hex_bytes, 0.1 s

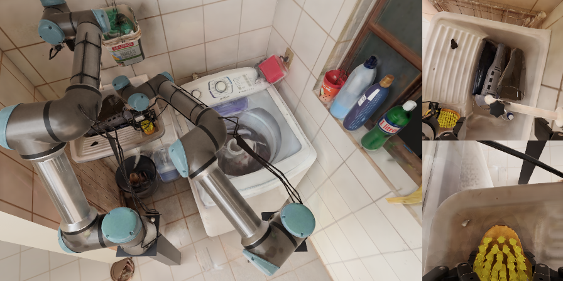R -359 1055 729, 17 98 -10, -92 12 -38, 61. L -568 752 856, 0 100 0, -53 0 85, 87. Camera 962, -2 85 52, 100 2 0

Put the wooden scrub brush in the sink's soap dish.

800800800800800800B2E800800800800800800012
